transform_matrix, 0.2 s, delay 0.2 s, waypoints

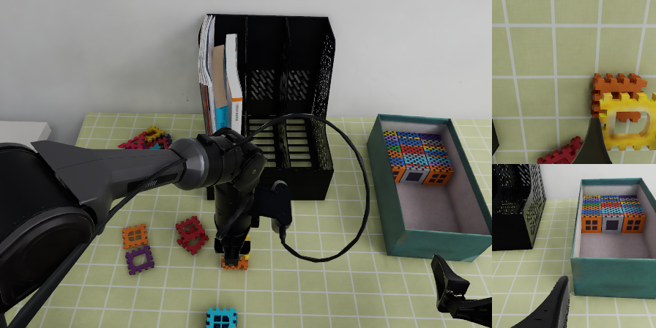R 169 -293 151, 93 3 -36, 1 -100 -5, 100. L 249 50 58, -3 3 -100, -100 1 3, 47. Camera -55 34 629, 65 -1 -76, 1 -100 1
right matrix: 0.363 0.008 0.932 0.169 -0.042 -0.999 0.025 -0.293 0.931 -0.049 -0.362 0.151; gripper: 0.100
left matrix: -0.010 -0.999 -0.031 0.249 -1.000 0.009 0.026 0.050 -0.026 0.032 -0.999 0.058; gripper: 0.047

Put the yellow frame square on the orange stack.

right matrix: 0.362 0.008 0.932 0.169 -0.041 -0.999 0.024 -0.293 0.931 -0.047 -0.361 0.151
left matrix: -0.006 -1.000 -0.023 0.249 -1.000 0.006 0.016 0.053 -0.016 0.024 -1.000 0.037; gripper: 0.035
